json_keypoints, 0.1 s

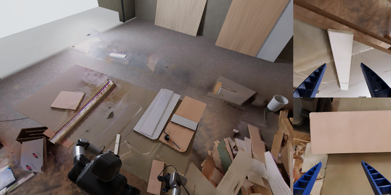R 275 -383 67, -8 34 -94, 97 23 0, 91. L 282 199 28, 31 15 -94, -43 90 0, 78. Camera -96 -379 1641, 61 30 -74, 44 -90 0
{"right": {"points": [284.7, -423.6, 179.7, 221.1, -395.8, 67.1, 329.6, -370.6, 67.1]}, "left": {"points": [245.2, 181.2, 140.6, 261.3, 243.2, 28.1, 303.2, 155.1, 27.8]}}

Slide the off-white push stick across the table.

{"right": {"points": [284.6, -423.5, 179.7, 221.1, -395.6, 67.1, 329.5, -370.5, 67.2]}, "left": {"points": [243.1, 181.0, 136.6, 258.9, 242.5, 23.8, 300.8, 154.9, 23.7]}}
